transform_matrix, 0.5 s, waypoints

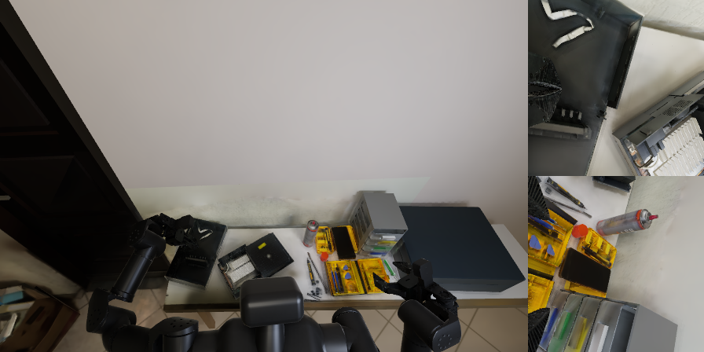R 267 -446 205, 76 30 -58, 37 -93 -1, 95. L 455 305 66, 1 -46 -89, -100 -2 -1, 0. Camera -99 23 1156, 67 -4 -74, -5 -100 0
right matrix: 0.544 0.366 0.755 0.267 0.208 -0.931 0.301 -0.446 0.813 -0.007 -0.582 0.205; gripper: 0.095
left matrix: 0.014 -1.000 0.013 0.455 -0.889 -0.018 -0.457 0.305 0.457 -0.005 -0.889 0.066; gripper: 0.000

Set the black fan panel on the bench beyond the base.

left matrix: 0.017 -1.000 0.006 0.431 -0.891 -0.018 -0.454 0.309 0.454 0.002 -0.891 0.044
